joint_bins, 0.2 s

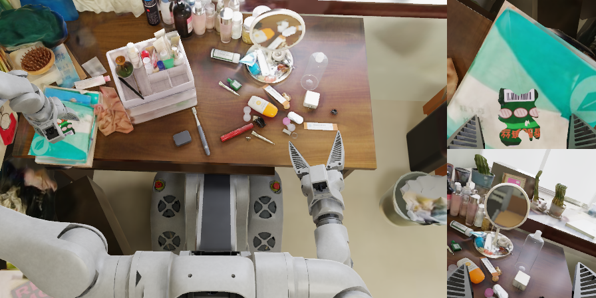R joints -153 17 4 -167 -30 -19 27, 370 -261 271, 94 0 -35, 12 -93 33, 117. L joints -35 68 154 -84 30 -35 -35, 476 499 83, 15 9 -99, -50 87 1, 101. Camera -13 -10 1306, 32 -1 -95, 1 -100 1

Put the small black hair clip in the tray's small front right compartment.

154 96 143 129 104 102 147 226 106 138 131 120 125 117 112 218
